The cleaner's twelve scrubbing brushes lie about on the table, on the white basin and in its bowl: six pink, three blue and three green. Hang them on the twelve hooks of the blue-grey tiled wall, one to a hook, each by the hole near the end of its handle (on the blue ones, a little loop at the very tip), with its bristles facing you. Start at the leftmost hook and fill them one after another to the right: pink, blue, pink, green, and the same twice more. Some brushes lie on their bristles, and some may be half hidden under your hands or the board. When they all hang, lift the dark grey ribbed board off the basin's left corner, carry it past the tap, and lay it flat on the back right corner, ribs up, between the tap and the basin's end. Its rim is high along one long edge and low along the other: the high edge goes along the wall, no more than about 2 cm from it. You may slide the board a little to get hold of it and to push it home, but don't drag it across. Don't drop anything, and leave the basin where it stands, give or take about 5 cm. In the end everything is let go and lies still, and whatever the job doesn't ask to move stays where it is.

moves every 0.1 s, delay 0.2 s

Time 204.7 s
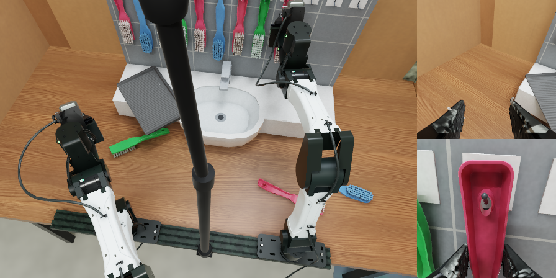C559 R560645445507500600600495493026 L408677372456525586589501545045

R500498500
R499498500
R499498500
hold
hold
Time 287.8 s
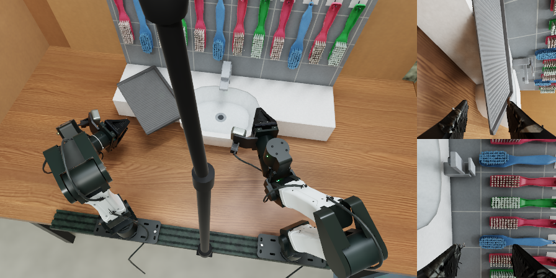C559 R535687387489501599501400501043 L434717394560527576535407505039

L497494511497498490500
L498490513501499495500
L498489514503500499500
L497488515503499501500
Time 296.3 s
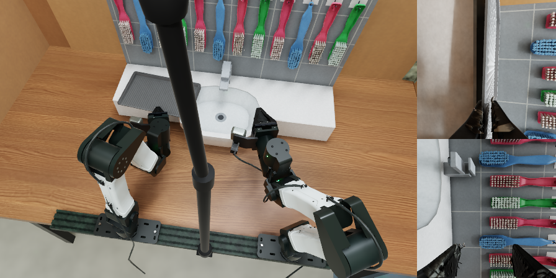C559 R535687387489501599501400501043 L458718410483521596506403522015

L507497504503503498500
L509500504502503498504
L510502504501504498514
L512502504501505498510
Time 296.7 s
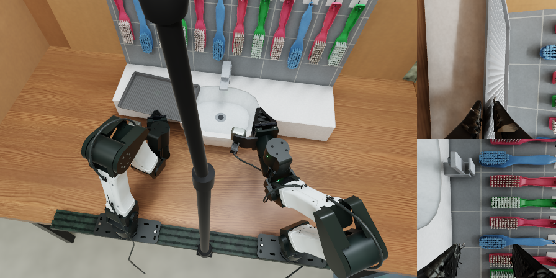C559 R535687387489501599501400501043 L456720409481521596507403523016

L512498505501505498515
L511497505501505498512
L511494505502506497505
L511492505503506497500
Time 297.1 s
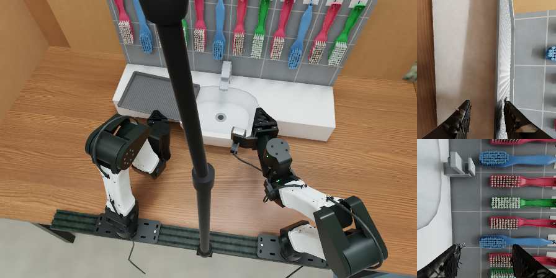C559 R535687387489501599501400501043 L456723409480523595507403525037

L512492505503506497500
L513492505503506497500
R490502498 L513489490503505497500
R480504496500499500500 L514486476503505497500
R484506497 L512486476503504497500
R487509500 L502483473503501499500
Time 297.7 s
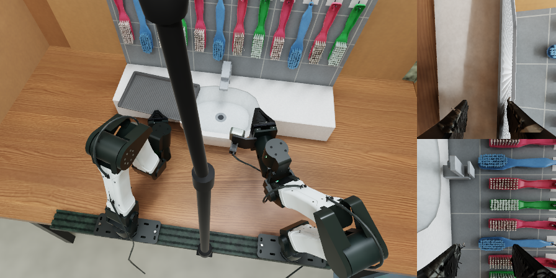C559 R533686386486500599502400500043 L458723407482523596508404525040

R486508500499502500500 L495482467502498502500
R482509500 L492479459502497503500
R488507501 L491479470504496502500
R484506501499502500500 L481477475503496506500
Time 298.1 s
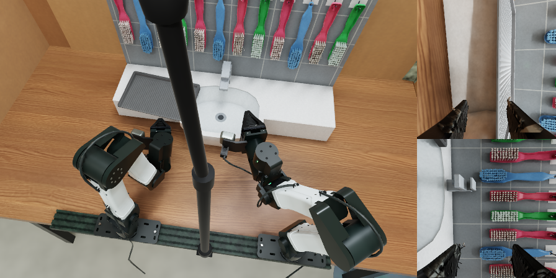C559 R526688384484500599502400500043 L461721397488525596512404527040

R478505501500501500500 L473478474500496511500
R474504501 L471474474501497513500
R472505503500501500500 L469471478501498515500
R469506505501501501500 L466475479499498518500
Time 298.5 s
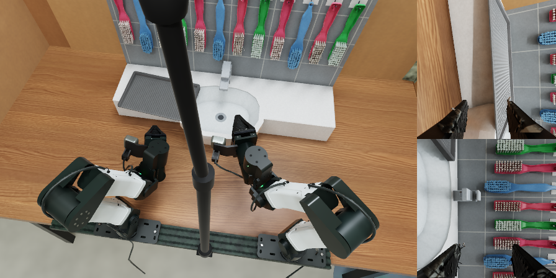C559 R518692383481501598501400501043 L456716388485527595520406529040

R474505505 L470476484501498516500
R473508506500502500500 L473476486500500517500
R470508506500502500500 L472477485497502519500
R473507506 L477474489499502515500
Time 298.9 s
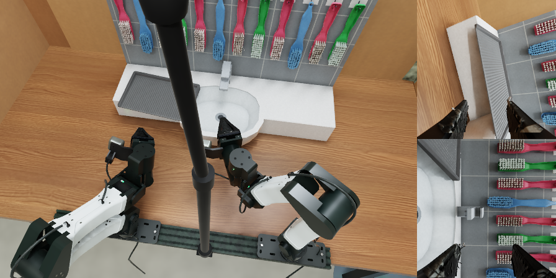C559 R508694383479501598501400501043 L446710380478527594534412533040

R472510507500501500500 L480463492502504516500
R469510508 L478464490499505519500
R474510507 L483469492500504516500
R473512508500501500500 L485466494500506517500
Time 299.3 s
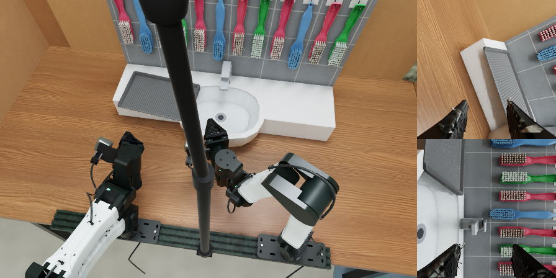C559 R497697384478500597501400500043 L435707375472529591549422540040

R470512511500501501500 L483468493497506519500
R473512510 L486470494499505516500
R472513510500500500500 L489467497499507518500
R469514513 L487468497497508521500
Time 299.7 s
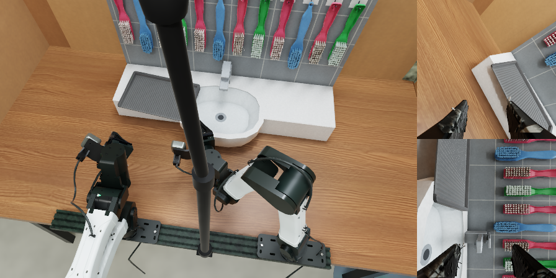C559 R487701386476501597500400501043 L427701372466530589561435545040

R474514511 L489471497498507518500
R473516511500500500500 L492471500496508519500
R470517513 L492471502494508521500
R474515512 L492473502496506518500
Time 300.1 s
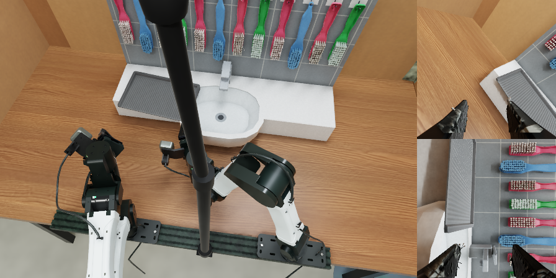C559 R478705388475500597500400501043 L420695370463529588572448547040

R474518513 L492472502496506519500
R474518515499500500500 L490471503496506520500
R476518514 L491471503497505518500
R479520512 L492471503497505519500
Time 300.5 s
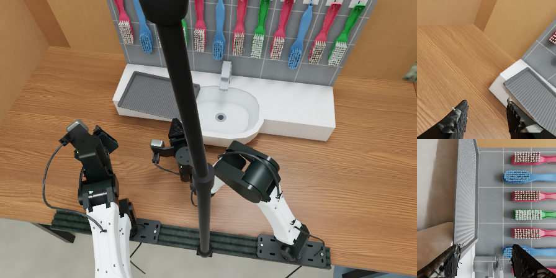C559 R469708392474499597502400500043 L416690371461530587580465548040

R479518511 L493470503498505518500
R480518510 L491470502499504518500
R484516508 L493472502500503515500
R487515507 L495475502501503513500
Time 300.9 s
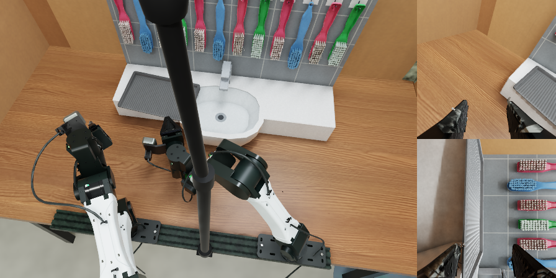C559 R463712396474499596501400500043 L412686372459531586586482548040

R489514507 L496476501501503511500
R490514506 L496477500502502510500
R491514505 L497477500503502509500
R491514505 L497478500503501508500
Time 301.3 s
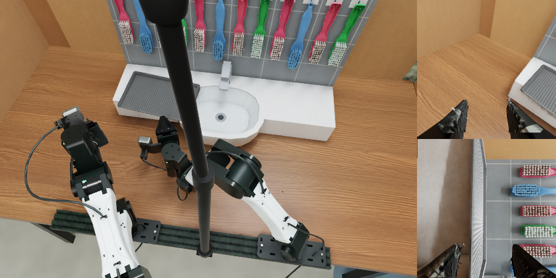C559 R459714398473499596501400500043 L410683372458530585588492546040

R491514505499500499500 L497477500503501508500
R492513505 L497477500503501507500
R494512504 L498479500504501506500
R496511503 L499481499504501505500
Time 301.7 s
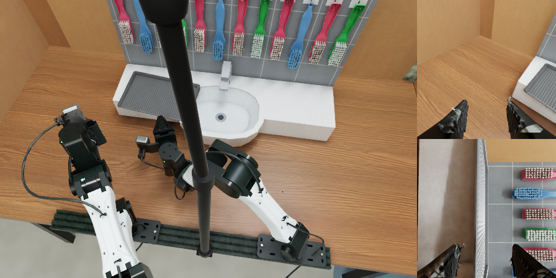C559 R457715399473499596502400500043 L409682372457530585589498545040

R497510502 L500482499505501504500
R497511502 L500482499505500503500
R497511502 L500482499505500503500
R497511502 L500485499504500502500
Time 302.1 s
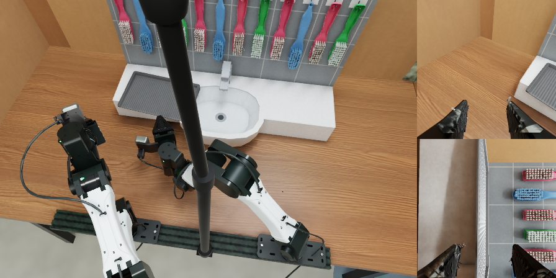C559 R456716400473499596502400500043 L408681373457530585589500545040

R498509501 L500490499503500502500
R499505501 L500494499
L500497499
hold
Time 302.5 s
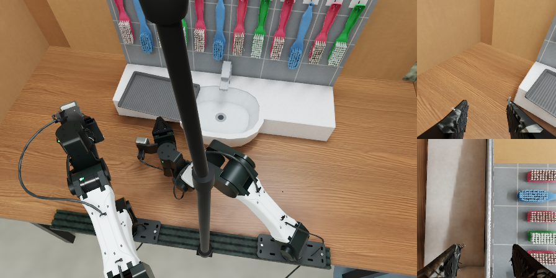C559 R456718400473501596500400501043 L408678373457526586589501545040

hold
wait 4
R498500509
R497500516500502500500
R497499520
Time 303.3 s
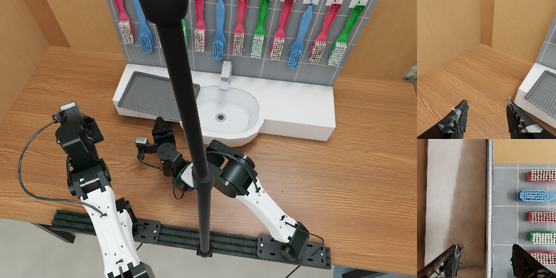C559 R455719400473501596500400501043 L408677372456525586589501545040

R500499516
R503499516
R503500516500502500500
R503500516
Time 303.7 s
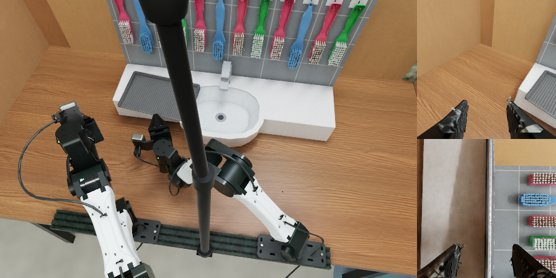C559 R452718404474501597501400501043 L408677372456525586589501545040

R503500515
R504500514
R503500514500501500500
R502500514
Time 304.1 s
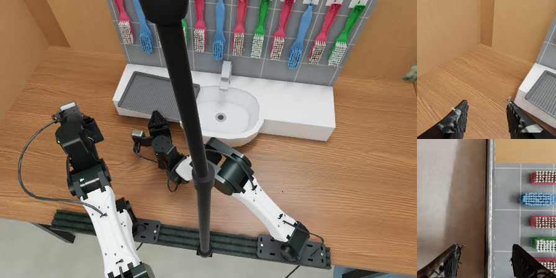C559 R452719407476501597501400501043 L408677372456525586589501545040

R502500511
R503500508
R503500506
R503500505500500500460
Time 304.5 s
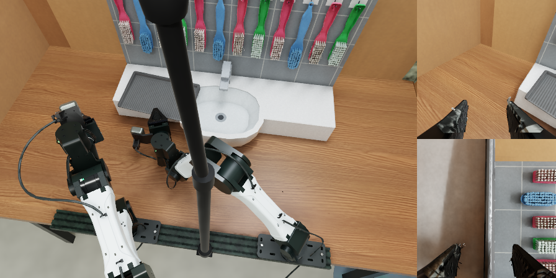C559 R452718410477501597501400501043 L408677372456525586589501545040

R503500505500500500460
R502500503500500500482
R503504501499500499494
R503504501499500499494
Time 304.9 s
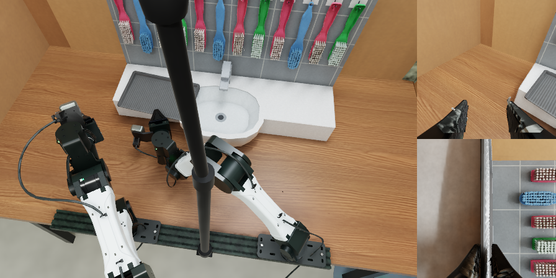C559 R452717411477500597502400500007 L408677372456525586589501545040

R503504500499501499494
R502504500
R502504500
R502504500
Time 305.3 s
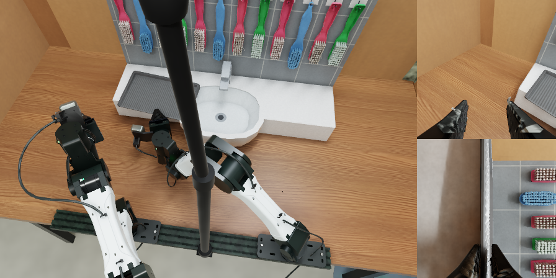C559 R452717411476500597502400500007 L408677372456525586589501545040

R502504500
R502504500
R502504500
R502503500
R501503500
R501503500
R501502500
R501502500
R501502499
R501502500
R501502500
R501502500
R501502499
R501502500
R501502500
R501502500
R501502500
R501502500
R501502500
R501502500
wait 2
R501493500502500499494
R500484500503500499494
R500476501504500498494
R500468501505500498494
R500468501506500498494
R500468501506500498494
R500470501505500498494
R500469501505500498494
R500469501505500498494
R499469500506500499494
R499472500506501499494
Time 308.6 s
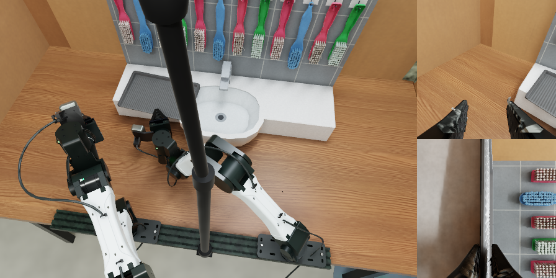C559 R452717411476500597501400500007 L408677372456525586589501545040

R498473500505500501494
R498475500504500502494
R498478500504500504494
R497480500503500505494
